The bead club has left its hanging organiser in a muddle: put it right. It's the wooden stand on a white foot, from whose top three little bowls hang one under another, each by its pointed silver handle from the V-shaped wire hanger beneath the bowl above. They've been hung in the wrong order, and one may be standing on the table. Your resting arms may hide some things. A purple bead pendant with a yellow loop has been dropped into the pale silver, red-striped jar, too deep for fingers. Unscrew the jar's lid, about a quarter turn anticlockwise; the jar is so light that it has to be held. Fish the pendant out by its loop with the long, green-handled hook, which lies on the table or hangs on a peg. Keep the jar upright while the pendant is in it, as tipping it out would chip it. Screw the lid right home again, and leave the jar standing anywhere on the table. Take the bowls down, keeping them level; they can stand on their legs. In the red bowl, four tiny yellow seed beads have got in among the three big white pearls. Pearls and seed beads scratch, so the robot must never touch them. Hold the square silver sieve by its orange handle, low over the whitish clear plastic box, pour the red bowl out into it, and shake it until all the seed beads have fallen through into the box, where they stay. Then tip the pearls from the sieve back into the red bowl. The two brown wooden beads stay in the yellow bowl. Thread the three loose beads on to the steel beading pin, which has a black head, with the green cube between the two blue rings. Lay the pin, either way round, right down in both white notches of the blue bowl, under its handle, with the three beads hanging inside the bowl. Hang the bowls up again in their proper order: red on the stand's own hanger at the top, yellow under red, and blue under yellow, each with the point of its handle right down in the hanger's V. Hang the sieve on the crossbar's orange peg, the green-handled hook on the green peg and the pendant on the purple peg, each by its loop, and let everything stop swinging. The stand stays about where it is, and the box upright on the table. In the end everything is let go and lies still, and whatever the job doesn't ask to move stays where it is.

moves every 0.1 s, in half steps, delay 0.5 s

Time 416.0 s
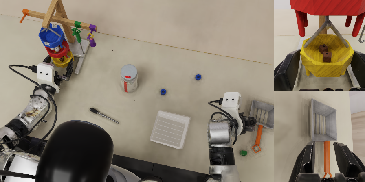C570 R586737310574561530567429479026e550700258 L441737365525513596597500474064e408713285

L503492497
L502494501
L502494501
L502496501
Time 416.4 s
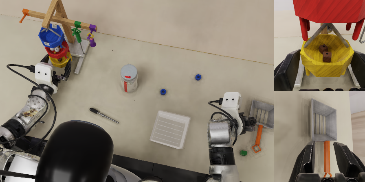C570 R586737310574561530567429479026e550700258 L440735364525513596597503474064e407711284

L502496501
L502496501
L502496501
hold
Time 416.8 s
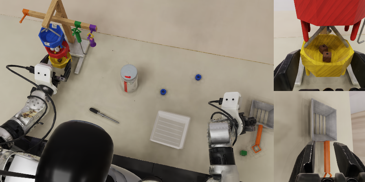C570 R586737310574561530567429479026e550700258 L440734363525513596597502474064e406711284

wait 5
L502500500
L503498497
L503500493
L502500489
L497502488
L497502486
L492502473
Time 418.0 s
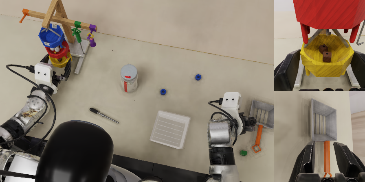C570 R586737310574561530567429479026e550700258 L440734364525513596597502474064e406711284

L488502460
L493498469
L503492485
L503494497
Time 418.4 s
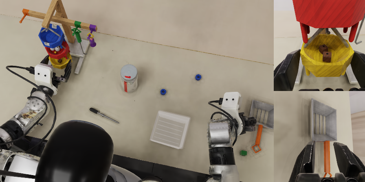C570 R586737310574561530567429479026e550700258 L440734362525513596597502474064e405710283

hold
hold
hold
hold
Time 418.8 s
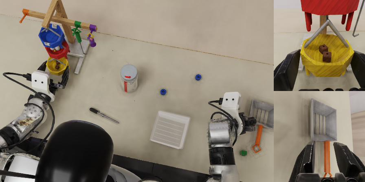C570 R586737310574561530567429479026e550700258 L439734357525513596597501475064e403709280

hold
hold
hold
L504504466
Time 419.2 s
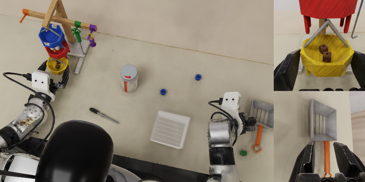C570 R586737310574561530567429479026e550700258 L439734357525513596597501474064e403709280

L510508432
L549494422500510500490
L588476436501518498490
L614480462502526500490
L623496481498528500490
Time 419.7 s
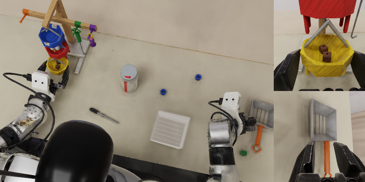C570 R586737310574561530567429479026e550700258 L438734356525513596597502475064e403709279

L624514495498528500490
L619526498495526503490
L578544498495518505490
L540554497495510505490
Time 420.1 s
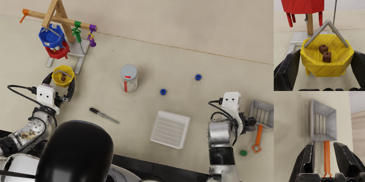C570 R586737310574561530567429479026e550700258 L449732345531512594595502468064e403710276

L513542495497504505490
L509518496
L507512494
L509514496
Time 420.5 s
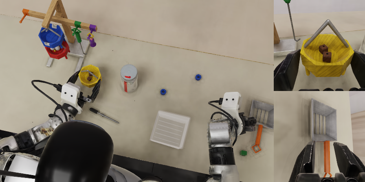C570 R586737310574561530567429479026e550700258 L469733346545511589589501455064e409715281

L509512496
L509508494
L509504494
L511504493
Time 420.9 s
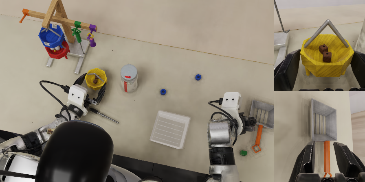C570 R586737310574561530567429479026e550700258 L469738346544513589589503455064e412718281

L509504494
L511504493
L507502496
L505500497
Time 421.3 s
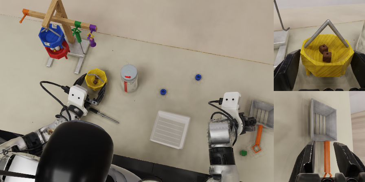C570 R586737310574561530567429479026e550700258 L469739346544513589589503455064e413718281

hold
hold
hold
L502500500500500498519
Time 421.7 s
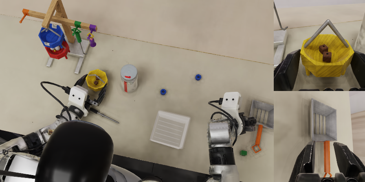C570 R586737310574561530567429479026e550700258 L469739346545513588589502454064e413718281

L502500500500500498519
L500500500500500500517
hold
hold
hold
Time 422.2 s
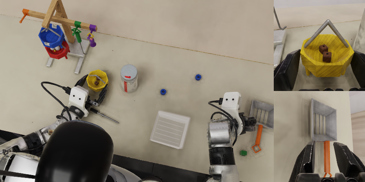C570 R586737310574561530567429479026e550700258 L470739345546513588589502454065e413719281

hold
L490496484
L482494467
L463472441500498498500
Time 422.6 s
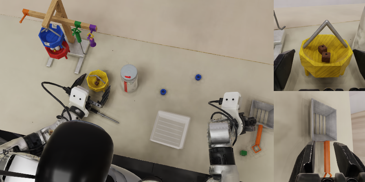C570 R586737310574561530567429479026e550700258 L470739345546513588589502454082e412718280

L452454427499494494500
L435426458500484492500
L426406501502476489500
L413412541502474489500
L405430558498474492500
L403444577501478496500
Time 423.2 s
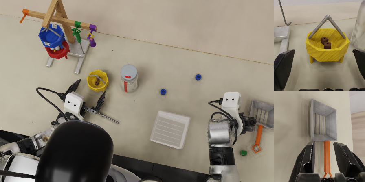C570 R586737310574561530567429479026e550700258 L463738336544516588589503455082e407714277

L403448585501482498500
L430470562501486498500
L460484532501490498500e498492499
L484496512
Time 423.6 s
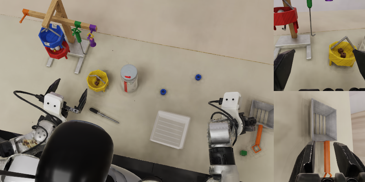C570 R586737310574561530567429479026e550700258 L449724340533513594594501467082e398702275

L489498507
L489500507
L491500504
L493500504
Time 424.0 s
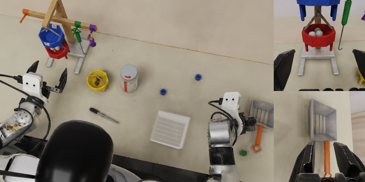C570 R586737310574561530567429479026e550700258 L438718349527513596596500473082e396695277

L494500501
hold
hold
hold
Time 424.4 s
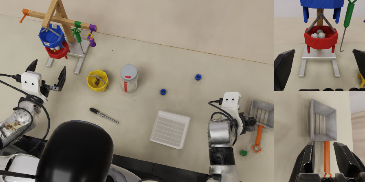C570 R586737310574561530567429479026e550700258 L438718350526512596597500474082e396695276

hold
L508502525
L514506550
L517514564
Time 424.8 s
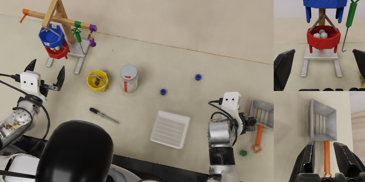C570 R586737310574561530567429479026e550700258 L437718350525512596597500475082e396696277

L514526560493500504500
L509524547495500503500
L507520537495500503500
L503514520
L502506510
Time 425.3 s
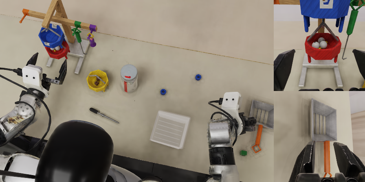C570 R586737310574561530567429479026e550700258 L439716357525509596597500475082e398699280

L502504501
L504500501
L504500501500502500460
L504498501500502500460
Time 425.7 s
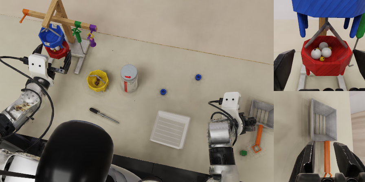C570 R586737310574561530567429479026e550700258 L441719365525512596597500475082e401703285

L504498499500502500460
L502498500500500500460
L502498500502500500460
L502498500502500500460
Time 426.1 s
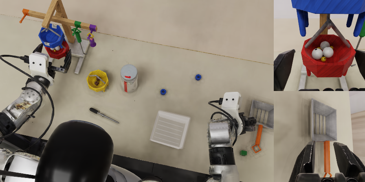C570 R586737310574561530567429479026e550700258 L441720365525513596597501475069e402703285

hold
hold
hold
hold
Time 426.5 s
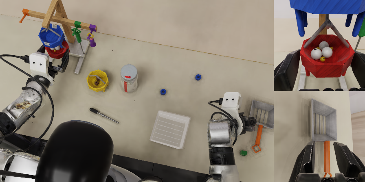C570 R586737310574561530567429479026e550700258 L441720365526513596597501474064e402703285

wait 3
L498492500502500501490
L498484499503500505490
L497480495
L496482491
L495490495
L496492499
L496496501
L496496501
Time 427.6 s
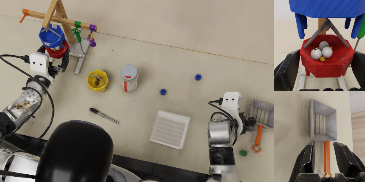C570 R586737310574561530567429479026e550700258 L441718364526512596597502474064e401702285

L496498501
L496498501
hold
hold
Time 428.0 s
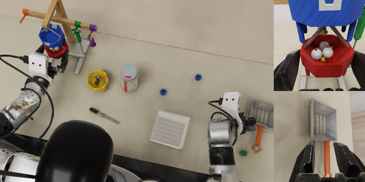C570 R586737310574561530567429479026e550700258 L441717363526511596596503473064e401701285

hold
hold
hold
hold
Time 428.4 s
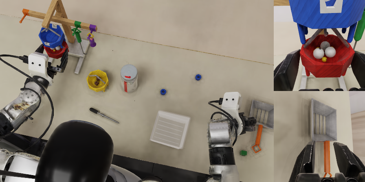C570 R586737310574561530567429479026e550700258 L441717364526511596596503474064e401701285

hold
hold
hold
hold
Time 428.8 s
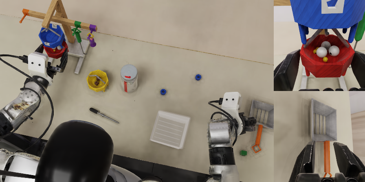C570 R586737310574561530567429479026e550700258 L441717364526512596597503474064e400701285

L499500496
L498500492
L498500490
L498496490
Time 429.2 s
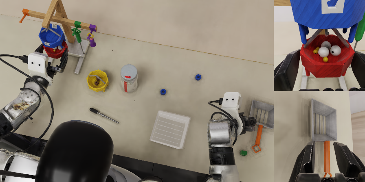C570 R586737310574561530567429479026e550700258 L440717363526512596597503474064e400701284

L494496477
L491496463
L495494470
L501488487505502497490
L504488499
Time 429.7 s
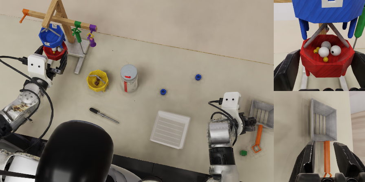C570 R586737310574561530567429479026e550700258 L440718362525513596597503474064e399700283

L502494500
hold
hold
hold
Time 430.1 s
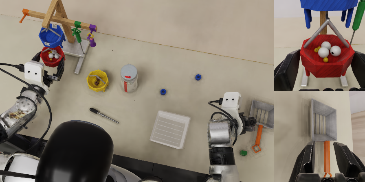C570 R586737310574561530567429479026e550700258 L438718357525513596597502475064e398698281

hold
hold
hold
hold
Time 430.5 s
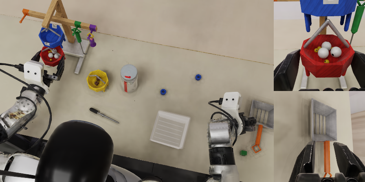C570 R586737310574561530567429479026e550700258 L438717357525512596597502474064e398698281

hold
L495516470
L490530443
L494550430502498500490
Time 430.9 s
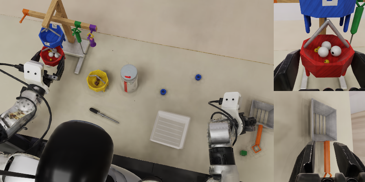C570 R586737310574561530567429479026e550700258 L439717357525511596597503474064e398698279

L503560434503496497490
L506574441501494498490
L502580446
L502566465
L501556479
L504536489
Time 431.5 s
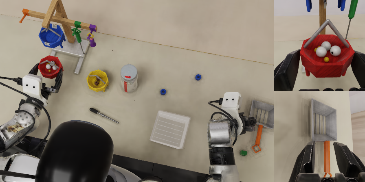C570 R586737310574561530567429479026e550700258 L437725347524511596597502476064e397701274

L504522493
L505518495
L507522494
L507520494
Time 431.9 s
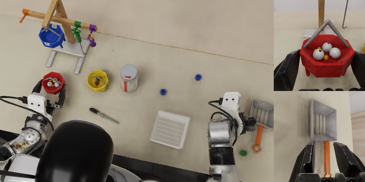C570 R586737310574561530567429479026e550700258 L437735341521510597598503479064e400708269

L505514495
L505510495
L505508495
L505508495
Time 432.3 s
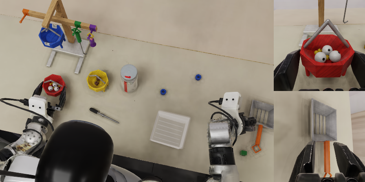C570 R586737310574561530567429479026e550700258 L436738341521510597598503478064e401710268

L507508494e504508493
L505508495
L501506498
L500500500
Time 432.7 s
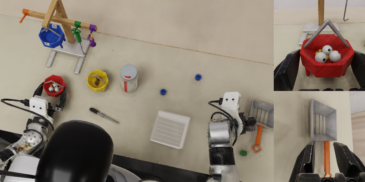C570 R586737310574561530567429479026e550700258 L436738341521510597598503478064e402711268

hold
hold
hold
hold
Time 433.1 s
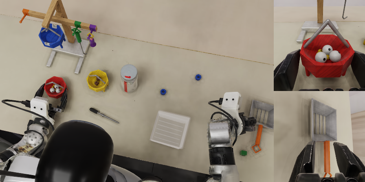C570 R586737310574561530567429479026e550700258 L437739340522511597598502478064e402711267

hold
hold
hold
hold
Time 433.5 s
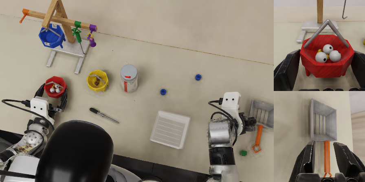C570 R586737310574561530567429479026e550700258 L437740340522512597597503478064e402711267

hold
hold
hold
hold
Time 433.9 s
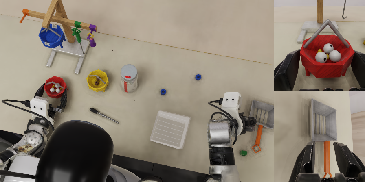C570 R586737310574561530567429479026e550700258 L437740340522512597597502478064e402711267

hold
hold
hold
hold
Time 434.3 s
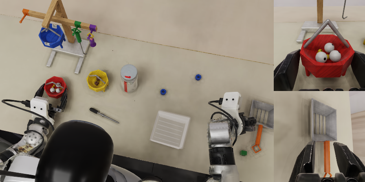C570 R586737310574561530567429479026e550700258 L437740340522512597597502478064e402711267

L500500500500498500519
L500500500500498500519
L500500500500498500516
hold
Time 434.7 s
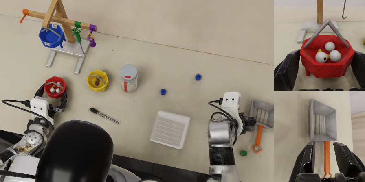C570 R586737310574561530567429479026e550700258 L437740340522512597597502478064e402711267

hold
hold
hold
L497496478
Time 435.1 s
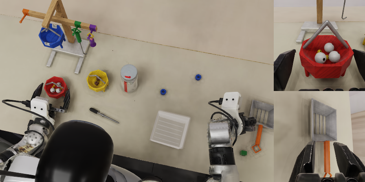C570 R586737310574561530567429479026e550700258 L437739340521511597598502478081e403711267

L492494457
L490460441500498500500
L492426440500498500500
L501390485500496498500
L507376531498496499500
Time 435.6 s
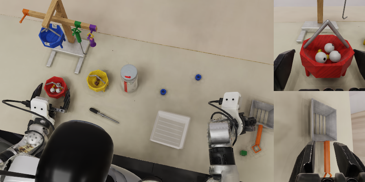C570 R586737310574561530567429479026e550700258 L437740339521512597598502479081e401710266

L504376569497496495500
L498388579495498495500
L504392587498504490500e503412557
L515388591504512489500e511428545
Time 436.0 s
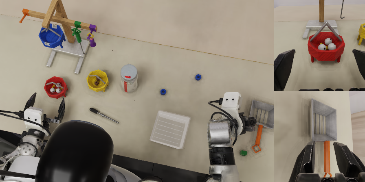C570 R586737310574561530567429479026e550700258 L435731330520514597598505480081e397700264

L511420563505508488500
L500454535507502494500
L493484514
L492492510
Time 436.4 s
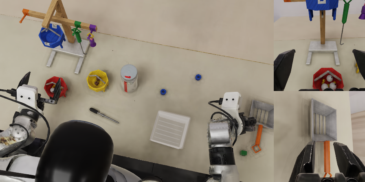C570 R586737310574561530567429479026e550700258 L436711342521516597597505478081e394684273

L492494508
L491496506
L495494505
L497496505
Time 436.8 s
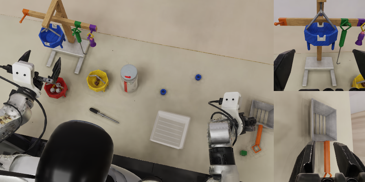C570 R586737310574561530567429479026e550700258 L438701349526513596597500474081e395678278

L499496502
hold
hold
hold
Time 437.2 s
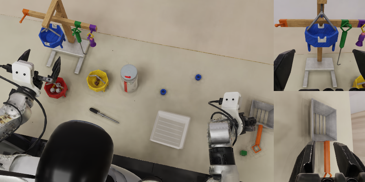C570 R586737310574561530567429479026e550700258 L437701350525513596597501475081e395677278

hold
hold
L506502525
L512506551
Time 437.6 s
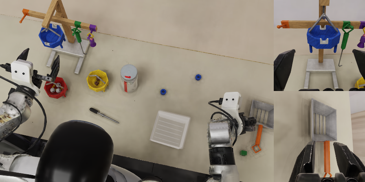C570 R586737310574561530567429479026e550700258 L437701350525512596597501475081e395678279

L509524562495498503500
L500562560481496507500
L505550548486500510500
L503532538492500508500
L500520518496500507500
L500508508499500506500
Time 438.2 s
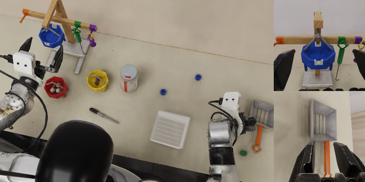C570 R586737310574561530567429479026e550700258 L440696358526505596597497474081e397681283

hold
L502496501
L502494501502502501460
L502492501502502501460
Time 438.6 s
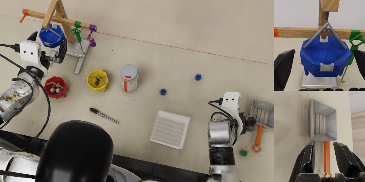C570 R586737310574561530567429479026e550700258 L441702365525513596597498475081e398690287

L502494500502500501460
L500496500502500501460
L500496500502500501460
L502496500500502500460
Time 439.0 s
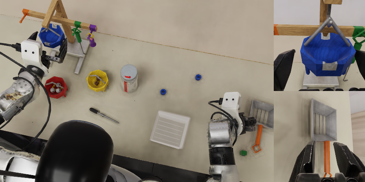C570 R586737310574561530567429479026e550700258 L441703365525513596597499475068e398691287

hold
hold
hold
hold
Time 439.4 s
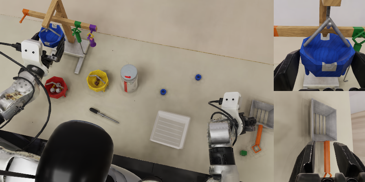C570 R586737310574561530567429479026e550700258 L441703365525513596597500475064e398690287

hold
hold
L498494499
L498488499
